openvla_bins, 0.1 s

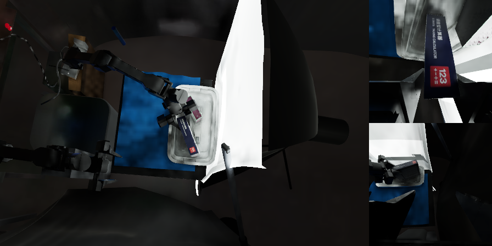R -258 173 1118, 76 24 61, -14 97 -20, 86. L -3 13 1316, 40 77 50, 89 -45 -2, 39. Camera 1408, 0 -20 -98

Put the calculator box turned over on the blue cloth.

128 128 128 128 128 128 255 128 128 128 128 128 129 0
